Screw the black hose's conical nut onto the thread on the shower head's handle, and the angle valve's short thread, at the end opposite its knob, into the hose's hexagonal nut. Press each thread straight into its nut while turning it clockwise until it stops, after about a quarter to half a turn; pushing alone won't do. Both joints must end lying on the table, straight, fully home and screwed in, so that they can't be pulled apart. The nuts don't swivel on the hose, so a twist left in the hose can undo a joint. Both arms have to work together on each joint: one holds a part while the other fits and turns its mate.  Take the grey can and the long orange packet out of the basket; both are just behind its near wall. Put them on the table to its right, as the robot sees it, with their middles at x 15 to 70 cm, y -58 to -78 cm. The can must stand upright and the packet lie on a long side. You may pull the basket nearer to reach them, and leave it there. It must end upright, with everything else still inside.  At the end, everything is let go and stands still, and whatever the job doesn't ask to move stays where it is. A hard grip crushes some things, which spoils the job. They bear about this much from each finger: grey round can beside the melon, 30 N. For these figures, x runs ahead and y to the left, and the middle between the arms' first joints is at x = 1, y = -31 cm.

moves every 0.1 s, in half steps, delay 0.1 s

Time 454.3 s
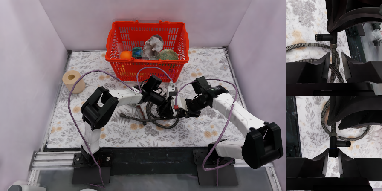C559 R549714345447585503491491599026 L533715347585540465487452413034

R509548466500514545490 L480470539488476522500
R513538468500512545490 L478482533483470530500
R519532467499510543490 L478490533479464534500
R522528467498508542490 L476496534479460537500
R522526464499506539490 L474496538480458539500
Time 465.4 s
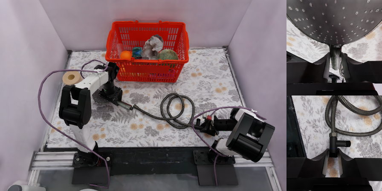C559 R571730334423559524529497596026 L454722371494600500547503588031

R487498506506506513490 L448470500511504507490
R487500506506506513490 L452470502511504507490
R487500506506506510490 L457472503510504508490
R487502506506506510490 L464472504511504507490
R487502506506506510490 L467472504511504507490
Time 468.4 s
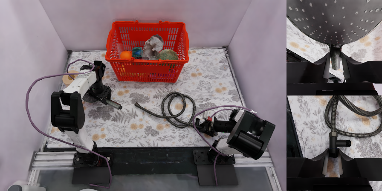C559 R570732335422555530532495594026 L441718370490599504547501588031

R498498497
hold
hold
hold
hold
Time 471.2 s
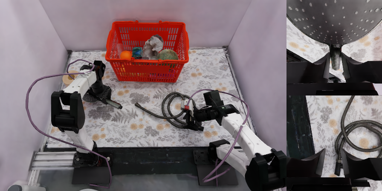C559 R542714335427567510518506598046 L442718371491599504547501588031

R459496604528540477500
R450492605531540482500
R429486604538536485500
R439482598537534491500
R438478603539538499500
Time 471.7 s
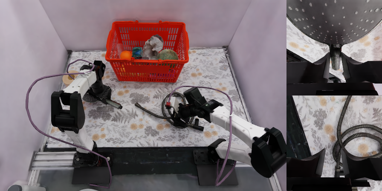C559 R531718341437577514526503597046 L442718371491599504547501588031

R432474605542542507500
R414472607544542510500
R427470598542536511500
R424462600543538520500
R419456604543542527500
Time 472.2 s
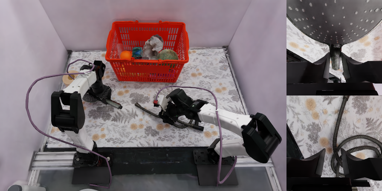C559 R520720347441576526536496593046 L442718371491599504547501588031

R408456601542540533500
R398452600540542541500
R394446602539542551500
R409440596538540549500
R409442596535538551500
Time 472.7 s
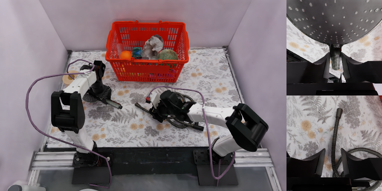C559 R508723354437568536546496589046 L442718371491599504547501588031

R414444592532536551500
R420448586530532547500
R430452580530528540500
R439448576530526536500
R446448572529524531500
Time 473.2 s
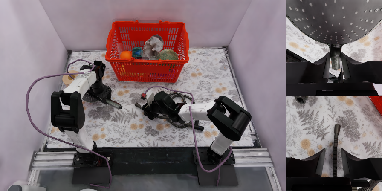C559 R497726360431558543554502584046 L442718371491599504547501588031

R455452567529522527500
R463454561528522525500
R467454556527522523500
R469454555526522522500
R469452555526522522500
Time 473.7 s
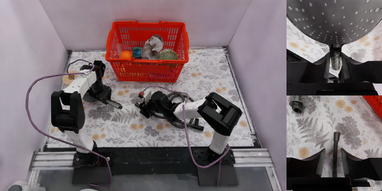C559 R491728364429553545555504583046 L442718371491599504547501588031

R469454555526522522500
R474454552525522520500
R479452549525520517500
R482448547525520517500
R484446546525520517500
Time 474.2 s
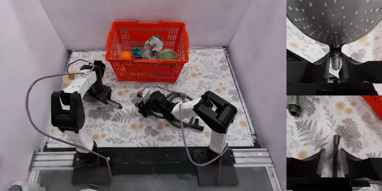C559 R489729365428552546556504583046 L442718371491599504547501588031

R486448545525520517500
R486450545525520517500
R486452542522520517500
R491458539520518513500
R495464534516516511500
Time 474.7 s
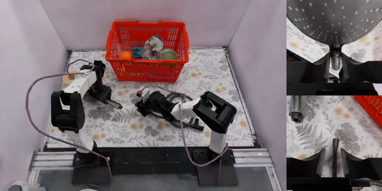C559 R488727367428548550558502581046 L442718371491599504547501588031

R497470528514512510500
R497478518510508508500
R498486511505504504500
R499496503
hold
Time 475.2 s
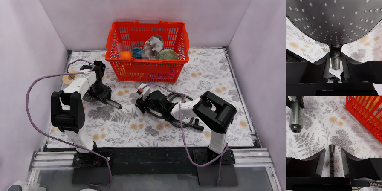C559 R487722372429541558563500578046 L442718371491599504547501588031

R501504497
R500504496
R501504497
R501504497
R501504497
R501504497
R501504497
R501504497
R502506496
R502506496
R501504497
R501504497
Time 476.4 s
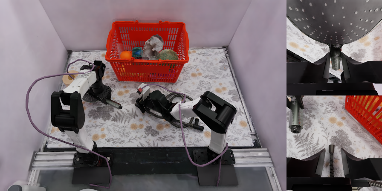C559 R487722372429541558563499577046 L442718371491599504547501588031

hold
hold
hold
R491512501
R483524503498500497500
R480532506498500497494
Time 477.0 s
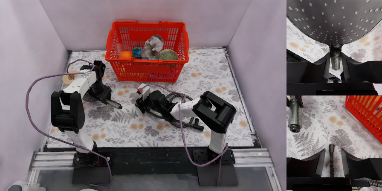C559 R487724371430542557563499578046 L442718371491599504547501588031

R479528508499502498495
R485520510
R488510510
R489502512503504505500
R488496515504504507500
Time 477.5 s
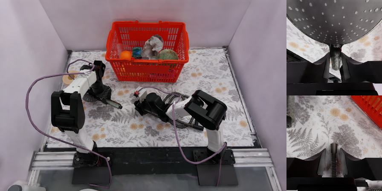C559 R485732371431548555562500578041 L442718371491599504547501588031

R486496516507504507500
R488496515507504507500
R490496514506504506500
R491498513506504506500
R496498512505504504492
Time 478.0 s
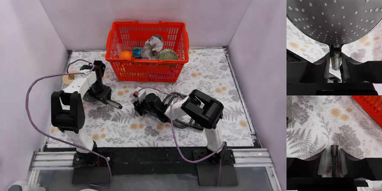C559 R483733372430546555562500578041 L442718371491599504547501588031

R496496509505504504492
R500496507504504502494
R500498507
R500498507
R502498506
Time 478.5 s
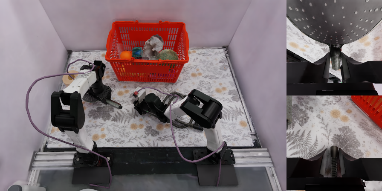C559 R483733373430545556562500578034 L442718371491599504547501588031

R500498504
R502498503
hold
hold
hold
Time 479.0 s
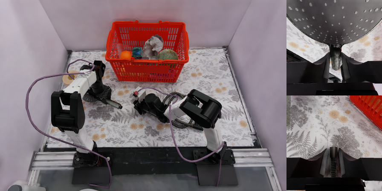C559 R483733373431544557563499577034 L442718371491599504547501588031

R500498500500500500467
R500498500498500501467
R500498500498498501477
R500498500498498501477
R499498498500498500477
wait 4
R500490500503500498490
R500482500507500496490
R499466498514498489490
R497448495524496482490
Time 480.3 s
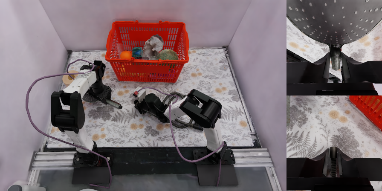C559 R483733373431544557564499577025 L442718371491599504547501588031

R496440490536496475490
R491436489547496473490
R490446488552496470490 L500500500498500501490
R493456488554496466490 L503500501497502502490
R494458490556498465490 L504500502493502504490
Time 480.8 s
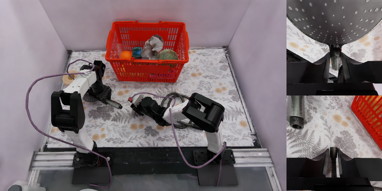C559 R481729369434543562557476578025 L442718371491599504547501588031

R496456493557498466490 L507500500490502506490
R496456493560500467490 L508502497485502510490
R496456493561500469490 L508502495481502512490
R496462493561500469490 L512502493480504513490
R499472491559500465490 L510502489480504513490
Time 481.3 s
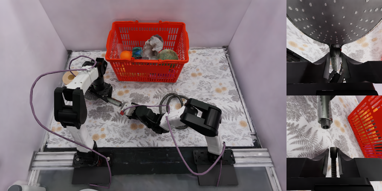C559 R478724365438536570546444569024 L443717374489599500546505588031

R501476490560500464490 L508502486478504514490
R501474487560500464490 L505500485478504514490
R500472486560500464490 L505500485476504515490
R502472485559500463490 L505500482476504515490
R506474491544502472490 L503498479480504513490
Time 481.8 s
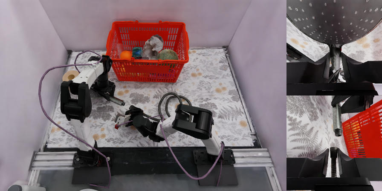C559 R475722360440523576528416547024 L445718376484598490547516587031

R506474491542504473490 L502498477481504512490
R507474493540504477490 L501496478482504513490
R505480490539502475490 L502500485482504513490
R503482486539502475490 L503504486486506511490
R500480486539500475490 L504506483489506509490
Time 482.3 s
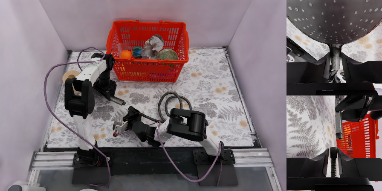C559 R474720358441515579516406530024 L446717376481597484547523585031

R500478486541502474490 L500504481491504508490
R501480487534502479490 L498502482493504507490
R503480493524502485490 L495502482493504507490
R503480498516504492490 L495502482493504507490
R504484500511504495490 L497502483493502507490
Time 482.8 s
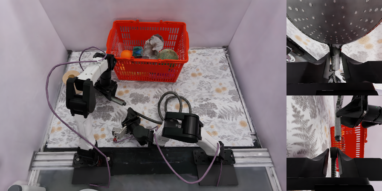C559 R473718356440509580507402517024 L447717376480596484548524585031

R504488500508504495490 L497502483492502505490
R504490500507504493490 L497502488493500504490
R503494498506504494490 L497502492
R501496497 L498500497
R499496498
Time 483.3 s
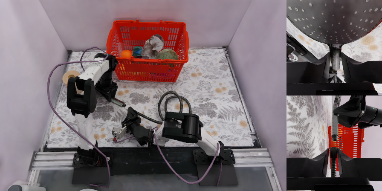C559 R474717356442508581504401513024 L446718374477595480547529583031

hold
hold
hold
hold
hold
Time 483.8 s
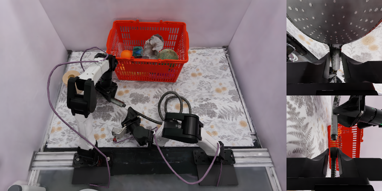C559 R474717356443507581504401512024 L446718374477595480547529583031

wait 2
R494502506500496500490
R489504512501494502490
R489502512
R486504516
R486502516500494500490
R484500520501492502490
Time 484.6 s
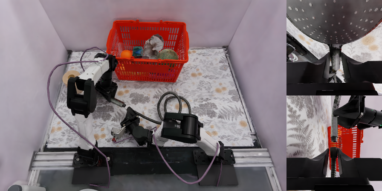C559 R472717357442507581505401512024 L446718374477595480547529583031

R486502516500492500490
R485506514500492500490
R481506512501494497490
R484504512
R486504509501494497490
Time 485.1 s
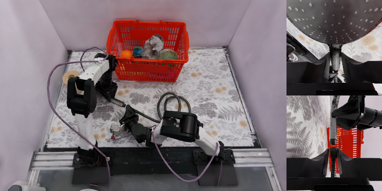C559 R470716360441505581507401512024 L446718374477595480547529583031

R493508507500494496490
R494510506500494496490
R494510506500494496490
R496510505500494496490
R495510503500494496490
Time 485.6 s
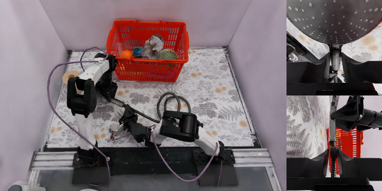C559 R470716360441505580507401512024 L446718374477595480547529583031

R496506500
R498506501
hold
hold
hold
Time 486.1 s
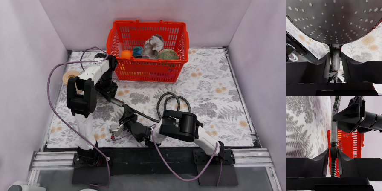C559 R469717360438506579505401512024 L446718374477595480547529583031

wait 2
R502500503500504500490
R502500506
R496500509499506498490
R491496513
R486494516
R484496515
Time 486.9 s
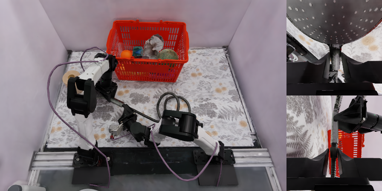C559 R468717361440507579505401512024 L446718374476595480547529583031

R483500511
R483500511
R485498507 L504498495
R487494506 L505498492
R489492502496500505490 L506498491497500495490
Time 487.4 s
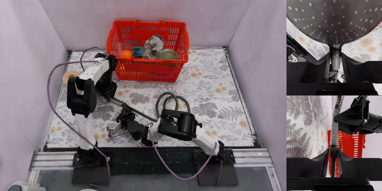C559 R466718363441508580504401512024 L445718375474595482547528584031

R489492502491498508490 L507498493498500494490
R489492502479498516490 L506498491500500493490
R491490501466498521490 L506498491502500492490
R490486499456498528490 L506494491504500491490
R490480499451498531490 L506488491506502491490
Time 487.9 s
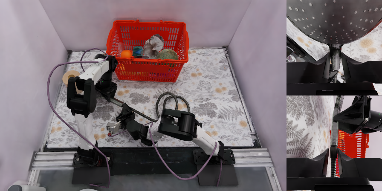C559 R466720363442514580507403522024 L445720375476595482546527584031

R490476499449498535490 L506482494509502492490
R490476499448498538490 L504482495509504492490
R490476499446498539490 L504484495507504493490
R490478499445498540490 L504486495507504493490
R489478498445498540490 L503486493507504493490
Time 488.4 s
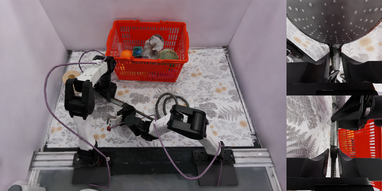C559 R467719363439527575521415548024 L446720375479597487546522586031

R489476498445500540490 L503484493507504493490
R489474498446500541490 L501484494507504493490
R489474498446502541490 L501482494507506493490
R491474496444502543490 L503484493509506492490
R491474496443502541490 L503484493509506492490
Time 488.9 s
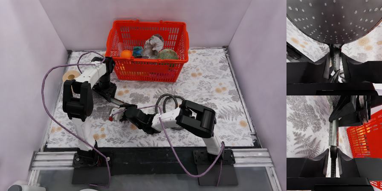C559 R467719364435536567533434568024 L446720375481598490546518587031

R492472498445502540490 L503482493509506492490
R492472498445504540490 L504482495509508492490
R493472497445504540490 L504482495509508492490
R493472497445504540490 L503484493507508493490
R495472496445504540490 L503482493509508492490
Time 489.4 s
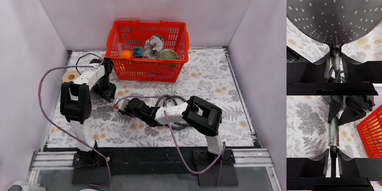C559 R467719363428544553543468584024 L446720375484599495546512588031

R494470499445506537490 L502482496509508492490
R497470499445506537490 L502482496509508492490
R497470499445506537490 L503480498510508494490
R497472499452506533490 L503482498508508495490
R498472501457508530490 L502482499508508495490
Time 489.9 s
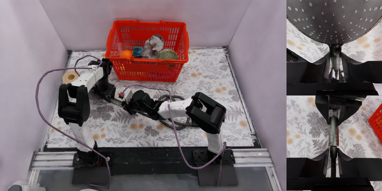C559 R467719363420546540545501589024 L446720374486599498546508588031

R503472501468508525490 L501482502507508496490
R507472500477510519490 L502482503507508496490
R512472500485510514490 L503482505507508496490
R518476498490510511490 L503486505505506497490
R523482495492510510490 L502494503503504498490
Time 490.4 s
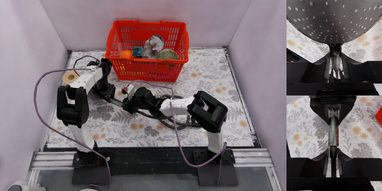C559 R467717362418545535545513588024 L446718373487599501548506588031

R527488495491510508490
R529492493493508507490 L498502504
R525494494492508505490 L493502504
R521496496493508504490 L490502506502500506490
R518498498493506504490 L487504506503500508490
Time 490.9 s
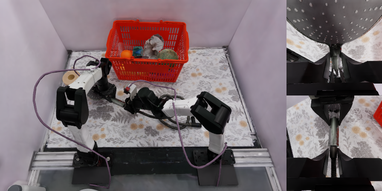C559 R469716361417543536546514588024 L448717373492600501550503587031

R518498498493506504490 L487502506503500508490
R518498498493506504490 L487504506503500508490
R518498498492506503490 L487502506503500508490
R516498499494506502490 L487504506503500508490
R512498500496506500490 L485504507503498508490
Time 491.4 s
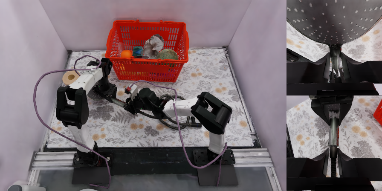C559 R470715361417542536546516587024 L449717373492600501550503586031

R510498501496504500490 L484502508503498508490
R510498501 L484502508503498508490
R508498502 L482504509503498508490
R508498502 L482504509503498508490
R507498503 L480502510503498508490
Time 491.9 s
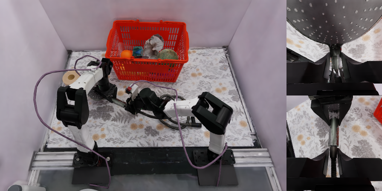C559 R470715361417542537547517587024 L450717373493600500551503586031

R507500503 L479504508503498508490
R507500503 L479504508503498508490
R500500507 L479504508503498508490
R494500509 L479504508504498510490
R487506513 L479510508504498510490
R482512516 L479516508503498508490
R482528516 L479532508503498508490
R480542517 L479548508501498509490
R482554516499502498490 L481560507500498507490
R484554515 L481564507499498506490
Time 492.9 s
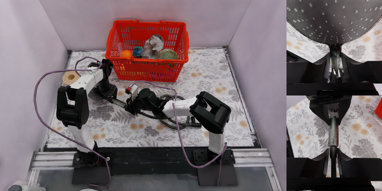C559 R470719361417543536547518586023 L449721373492600502551502586031

R486548511 L484560505
R488544510 L486558504
R489540509 L488552503
R489538509 L489550502
R491536508 L488548500
